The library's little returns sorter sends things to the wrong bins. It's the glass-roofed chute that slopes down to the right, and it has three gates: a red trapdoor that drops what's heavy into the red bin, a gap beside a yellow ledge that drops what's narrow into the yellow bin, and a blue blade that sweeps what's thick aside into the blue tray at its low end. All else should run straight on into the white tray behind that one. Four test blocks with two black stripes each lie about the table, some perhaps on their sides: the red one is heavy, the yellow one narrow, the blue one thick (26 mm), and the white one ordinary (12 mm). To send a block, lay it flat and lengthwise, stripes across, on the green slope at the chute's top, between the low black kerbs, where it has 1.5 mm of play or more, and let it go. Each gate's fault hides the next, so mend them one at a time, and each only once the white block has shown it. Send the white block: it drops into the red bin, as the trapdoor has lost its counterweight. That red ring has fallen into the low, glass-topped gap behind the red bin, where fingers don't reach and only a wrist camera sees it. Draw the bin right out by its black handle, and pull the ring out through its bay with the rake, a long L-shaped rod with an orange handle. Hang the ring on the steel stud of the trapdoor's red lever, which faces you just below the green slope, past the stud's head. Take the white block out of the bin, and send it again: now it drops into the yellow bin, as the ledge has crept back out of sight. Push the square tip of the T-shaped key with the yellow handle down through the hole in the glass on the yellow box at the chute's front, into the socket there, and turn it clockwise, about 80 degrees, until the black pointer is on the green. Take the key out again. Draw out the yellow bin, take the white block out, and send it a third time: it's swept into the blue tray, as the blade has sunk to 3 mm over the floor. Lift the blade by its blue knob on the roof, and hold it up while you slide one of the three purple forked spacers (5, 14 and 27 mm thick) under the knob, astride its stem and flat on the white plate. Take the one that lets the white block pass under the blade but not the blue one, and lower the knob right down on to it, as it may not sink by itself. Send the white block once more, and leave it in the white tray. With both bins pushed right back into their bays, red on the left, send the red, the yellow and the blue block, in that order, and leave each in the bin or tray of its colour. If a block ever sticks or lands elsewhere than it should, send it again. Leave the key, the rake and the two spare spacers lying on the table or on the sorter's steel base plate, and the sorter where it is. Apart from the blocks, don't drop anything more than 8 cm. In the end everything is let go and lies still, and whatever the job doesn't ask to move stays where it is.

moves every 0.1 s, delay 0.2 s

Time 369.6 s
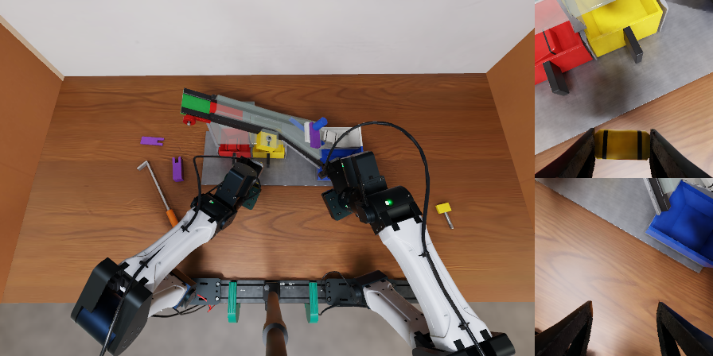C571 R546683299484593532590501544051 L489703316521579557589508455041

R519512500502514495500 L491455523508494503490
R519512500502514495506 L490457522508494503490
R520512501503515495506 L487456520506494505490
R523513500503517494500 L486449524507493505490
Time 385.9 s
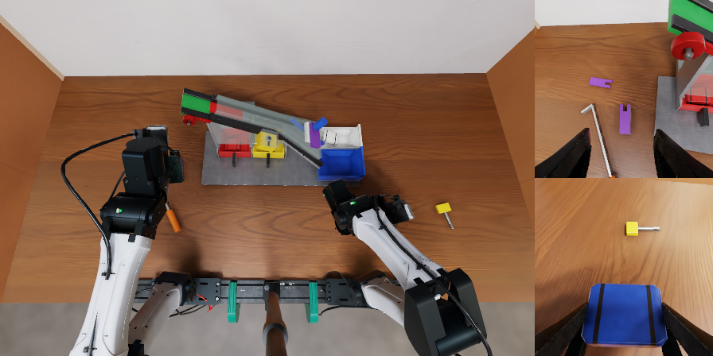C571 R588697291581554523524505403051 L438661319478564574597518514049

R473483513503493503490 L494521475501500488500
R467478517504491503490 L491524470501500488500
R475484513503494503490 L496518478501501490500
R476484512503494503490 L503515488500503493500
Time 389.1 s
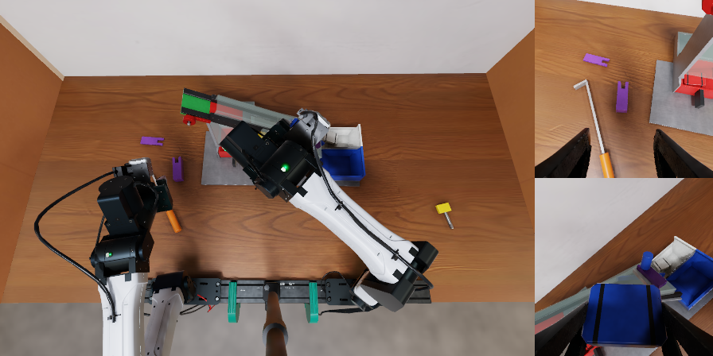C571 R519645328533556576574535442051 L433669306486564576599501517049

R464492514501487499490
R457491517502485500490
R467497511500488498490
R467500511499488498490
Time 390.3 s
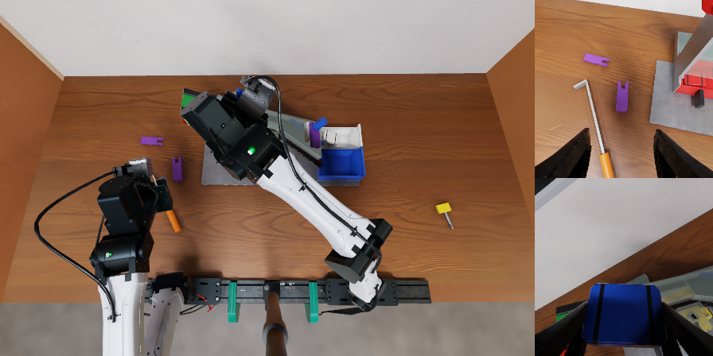C571 R490640343506550586584544469051 L433669306486564576599501517049

R461511511501486500490
R456513514502485501490
R466514509501488499490
R466518509500488498490
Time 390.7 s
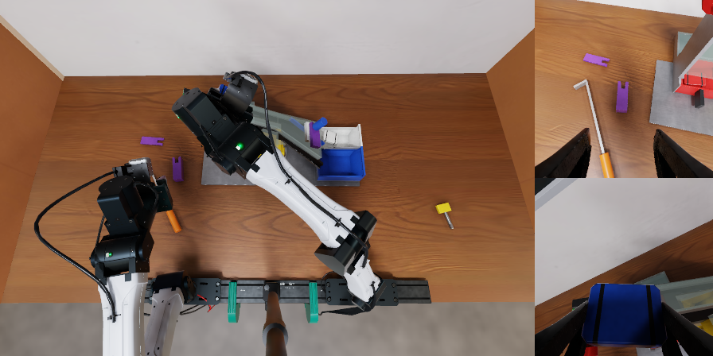C571 R478644349495548588586547480051 L433669306486564576599501517049

R465516510501487499490
R463516511502487500490
R470515508501489499490
R475514507501491499490
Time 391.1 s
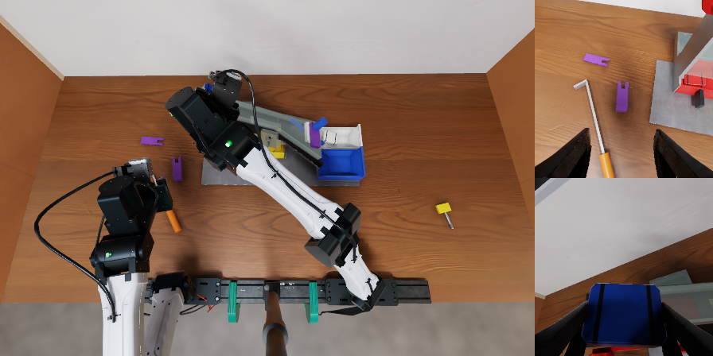C571 R469648353486546588587548488052 L433669306486564576599501517049

R479510506501492500490
R481508506501493500490
R484508506501494500490
R485507505501495500490
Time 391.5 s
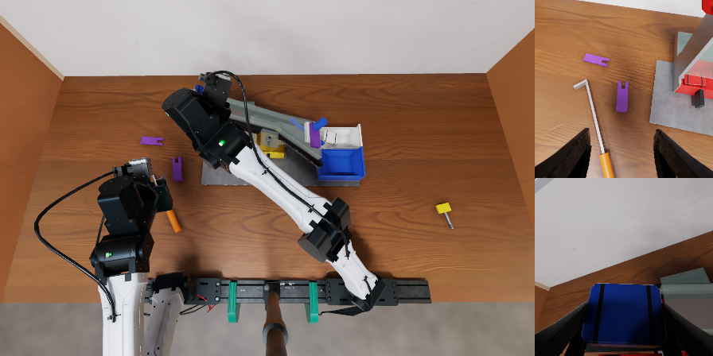C571 R463653356481546587587548494052 L433669306486564576599501517049

R487508504501496500490
R488507504501496500490
R489508505501496499490
R490509505500497499490
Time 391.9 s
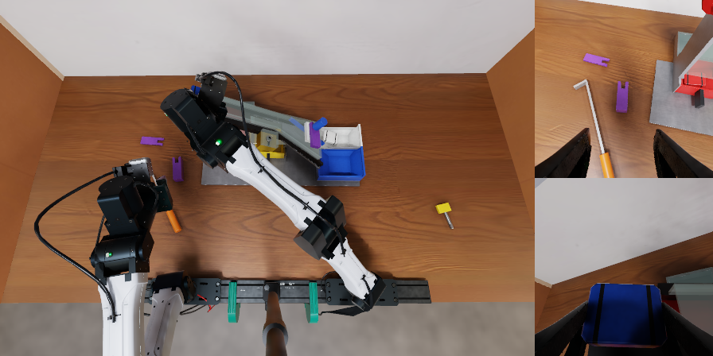C571 R460655357478545587587549496052 L433669306486564576599501517049

R491506503500497499490
R492504501500497500490
R494502500500497500490
R494502500500497500490
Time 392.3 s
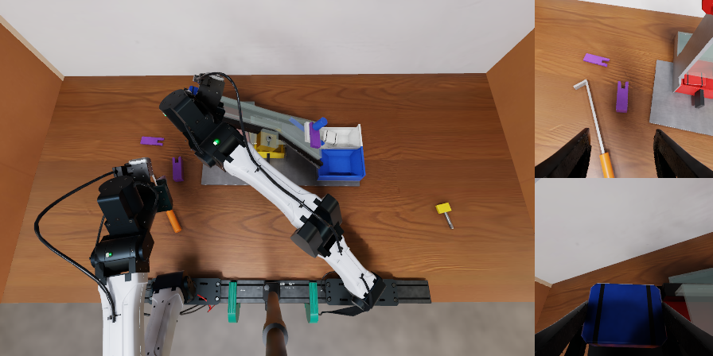C571 R459657358478545587587549497052 L433669306486564576599501517049

R494502500
R494501500
R495501501
R496501501
R498501500
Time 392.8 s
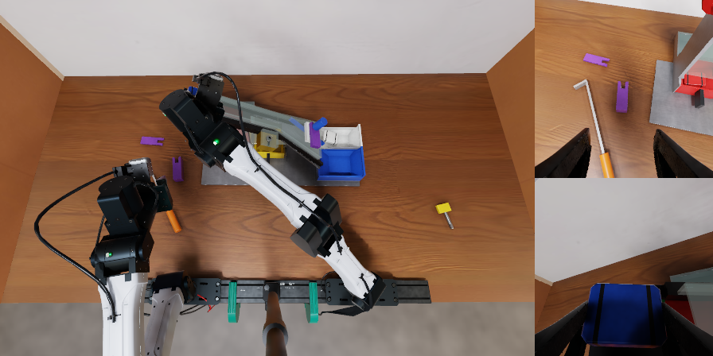C571 R458658358477545586587549498052 L433669306486564576599501517049

hold
hold
hold
hold
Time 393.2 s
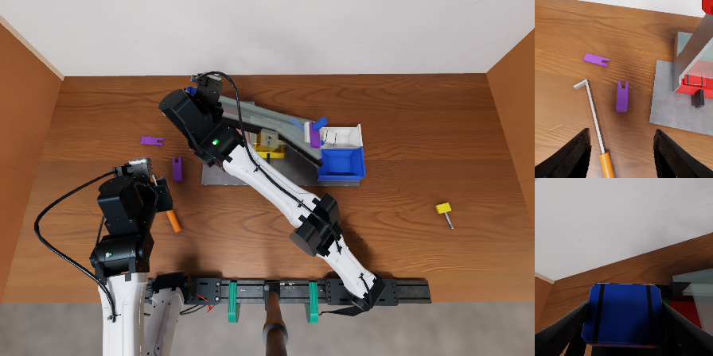C571 R457658359476545586587549499052 L433669306486564576599501517049

R499504501
R498507501
R498507501
R498512501
R498515501
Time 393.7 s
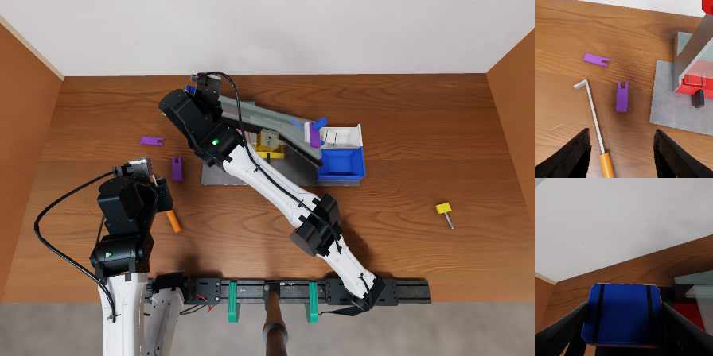C571 R457657359475544586587550500052 L433669306486564576599501517049

R497516501
R498517501
R498520501498500497490
R499520501498500497490
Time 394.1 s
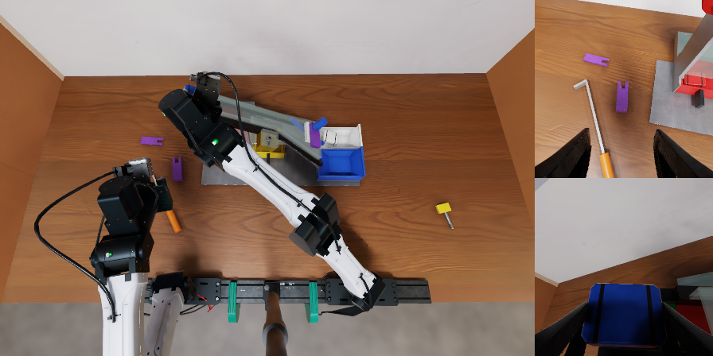C571 R456657359475543587586551500052 L433669306486564576599501517049

R500519500498500496490
R501517499497500496490
R501515499498500497490
R500514500498500497490
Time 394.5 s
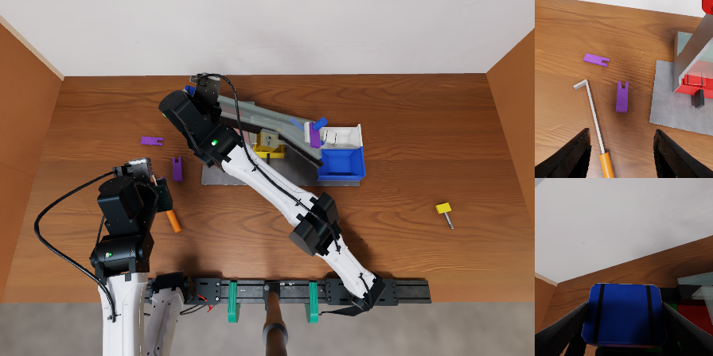C571 R456658360474543587586550501052 L433669306486564576599501517049

R501515499498500497490
R501510499
R501507499
hold
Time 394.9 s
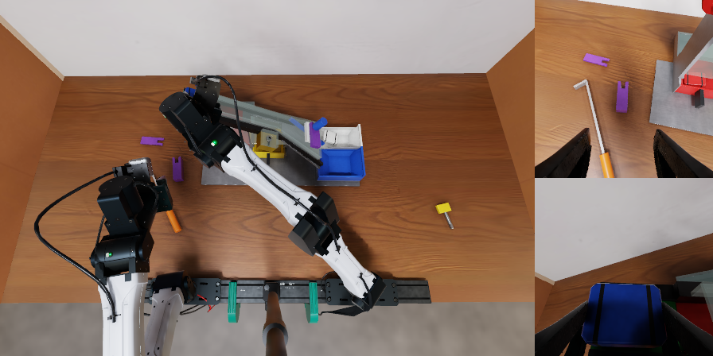C571 R455661360475544586587549500052 L433669306486564576599501517049

hold
R501500500500500500514
R501500500499500500508
R500500499499500500506
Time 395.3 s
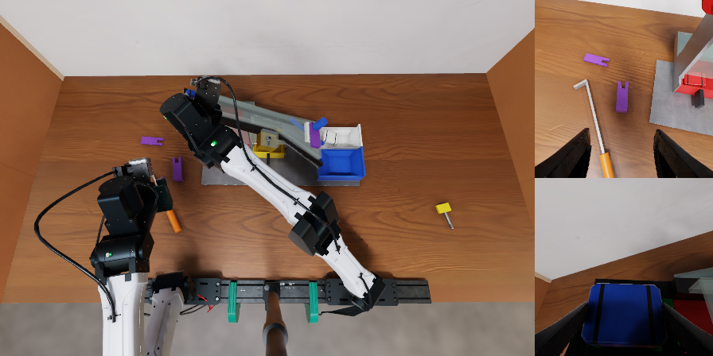C571 R456662360475545586588548500052 L433669306486564576599501517049

R500498500
R500497500
R500497500
R499497500
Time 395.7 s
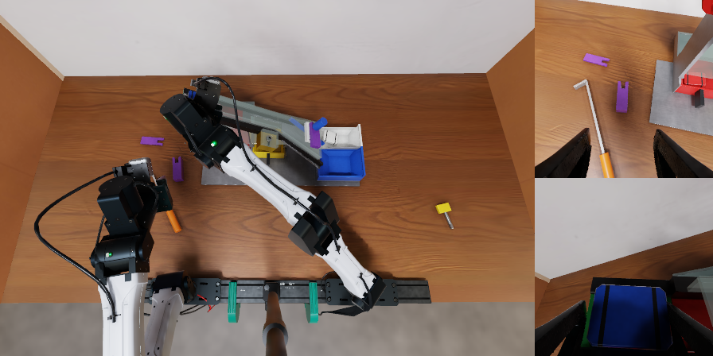C571 R456663360476545586588548500059 L433669306486564576599501517049

R502491499
R505484499
R508476493
R510469487502500503500
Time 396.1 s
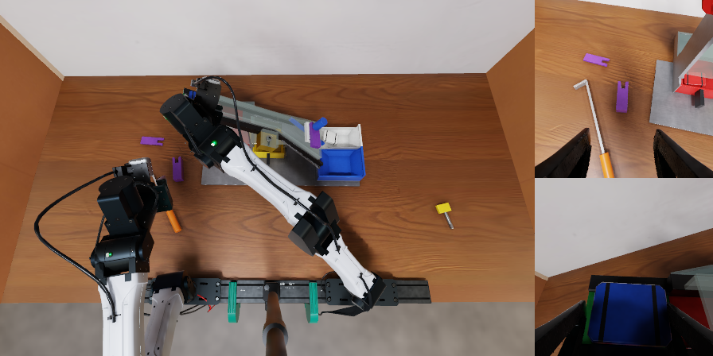C571 R456663359476547585589546499059 L433669306486564576599501517049

R510466476502500503512
R511465470503501503512
R507466466503501504506
R505472473503501504500
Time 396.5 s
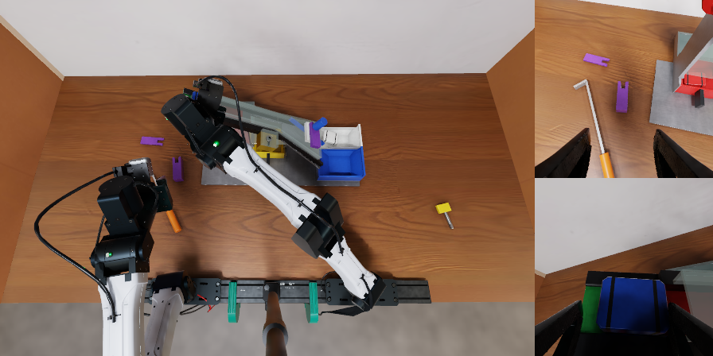C571 R458661356476549584589545499068 L433669306486564576599501517049

R506477479503502503509
R508482484503503502509
R508482484503503502500
R507481484504503503500
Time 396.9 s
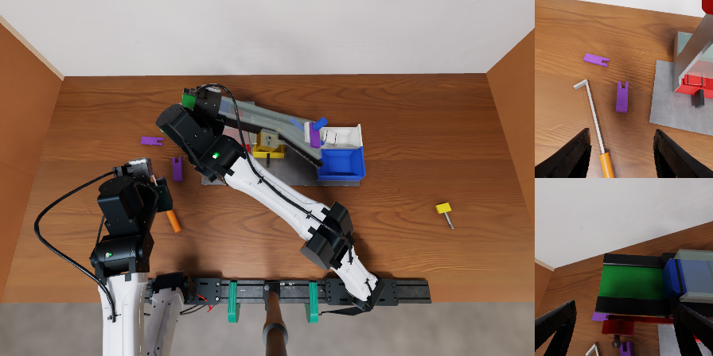C571 R458657348474549584589546500077 L433669306486564576599501517049

R507479486504503503500
R508478487504503503500
R508479488504503503500
R508480487503503503500
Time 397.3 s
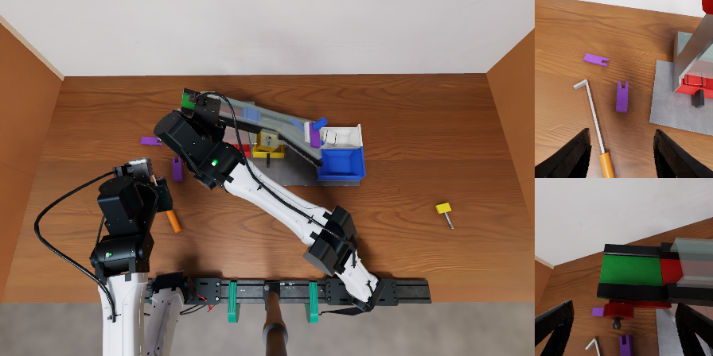C571 R458657344475549584589546500079 L433669306486564576599501517049

R507481490503503503500
R507481493503503503500
R508483494503503502500
R509483495503502502500
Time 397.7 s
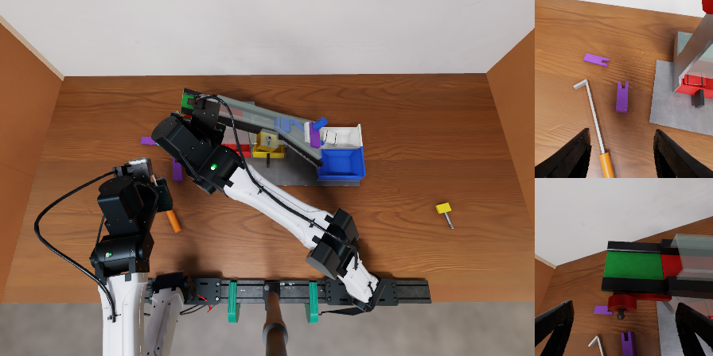C571 R457656342475548584589546500079 L433669306486564576599501517049

R508483495503502502500
R508483495503502502500
R506484496503502502500
R504490498
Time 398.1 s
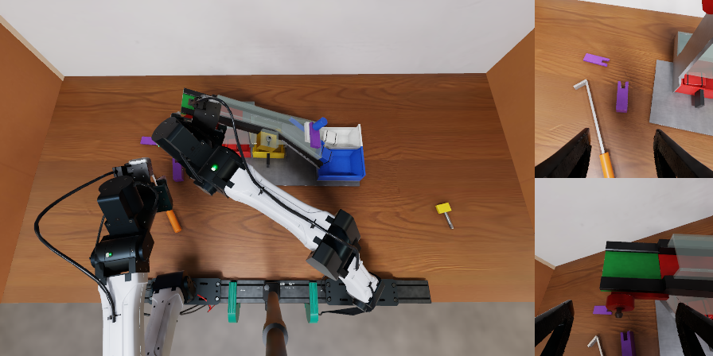C571 R458656341475548584589547499079 L433669306486564576599501517049

R502497500
R500503501
R499504500
R499502500
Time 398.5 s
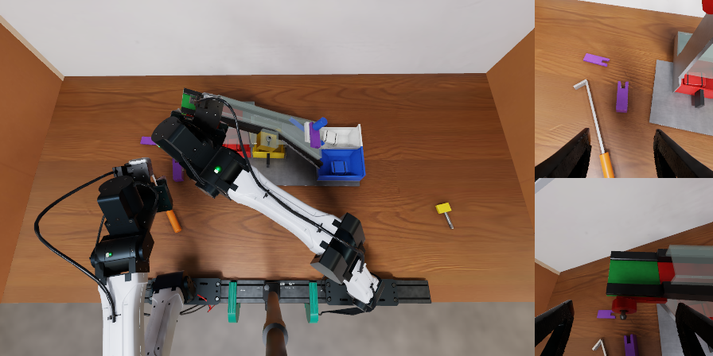C571 R460651341476545586588548499079 L433669306486564576599501517049

R499502500
R499502500
hold
hold
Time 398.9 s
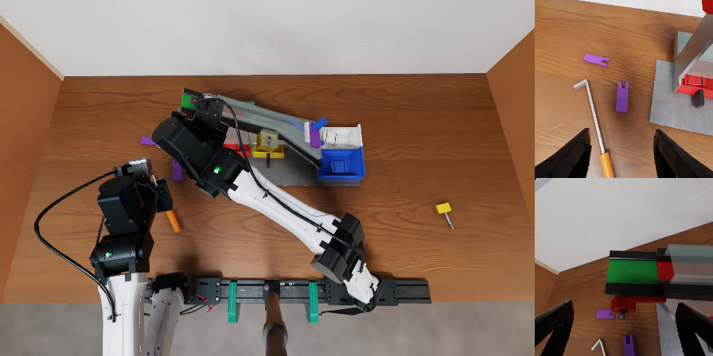C571 R460652341476545586588548499079 L433669306486564576599501517049

hold
hold
hold
hold
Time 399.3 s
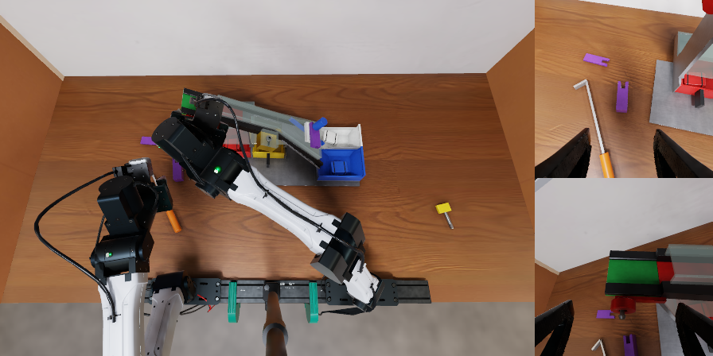C571 R460652341476545586588548499079 L433669306486564576599501517049

hold
hold
hold
hold
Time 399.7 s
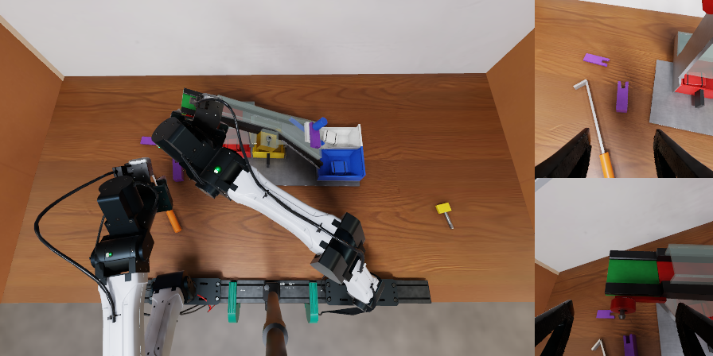C571 R460652341476545586588548499079 L433669306486564576599501517049

done
